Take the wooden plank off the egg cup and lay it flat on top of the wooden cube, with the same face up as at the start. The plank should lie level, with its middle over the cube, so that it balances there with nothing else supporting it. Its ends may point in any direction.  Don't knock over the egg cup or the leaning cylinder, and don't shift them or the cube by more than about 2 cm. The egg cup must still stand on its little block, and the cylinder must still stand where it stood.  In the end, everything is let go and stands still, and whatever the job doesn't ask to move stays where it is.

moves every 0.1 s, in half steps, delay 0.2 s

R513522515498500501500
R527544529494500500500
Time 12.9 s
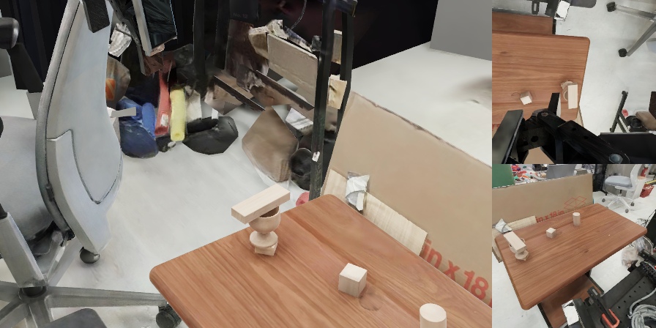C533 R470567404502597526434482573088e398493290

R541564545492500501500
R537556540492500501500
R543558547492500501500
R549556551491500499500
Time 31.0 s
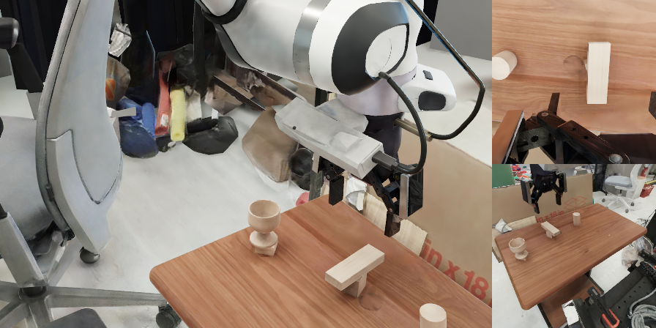C533 R537632420502600500433501574088e465509343

hold
hold
hold
hold
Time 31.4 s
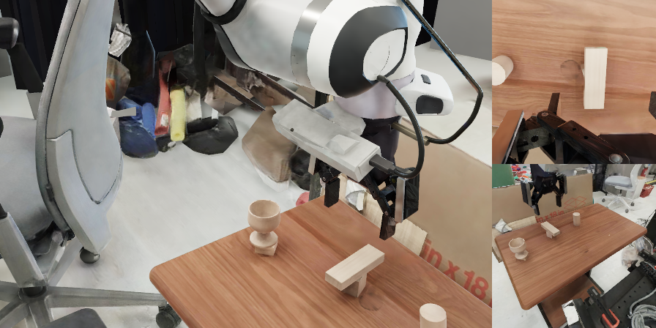C533 R536633419500600500433500574088e465509342

hold
hold
hold
hold
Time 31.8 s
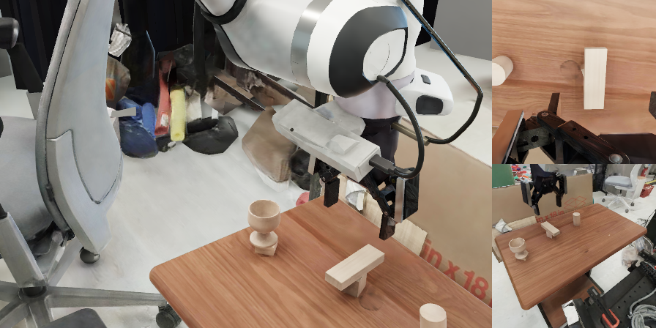C533 R536633419500600500433500574088e465509342

hold
hold
hold
hold
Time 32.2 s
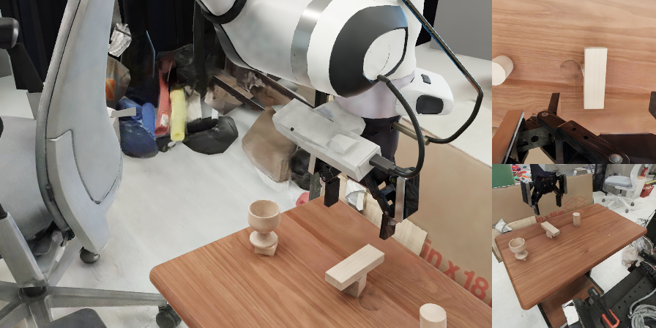C533 R536633419500600500433500574088e465509342

hold
hold
hold
hold
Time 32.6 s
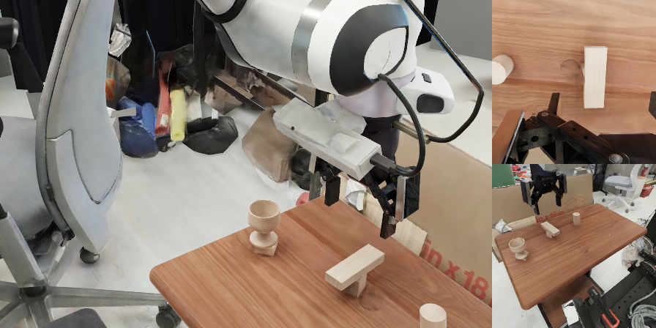C533 R536632420500600500433500574088e465509342

done
